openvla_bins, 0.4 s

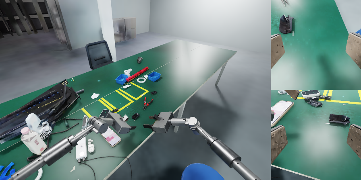R 87 219 886, -75 16 65, 50 -50 70, 78. L -36 229 878, 59 24 77, 63 46 -63, 78. Base. Camera 798, -1 -81 -58

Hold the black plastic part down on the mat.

128 128 128 128 128 128 255 128 128 128 128 128 128 255 142 134 126
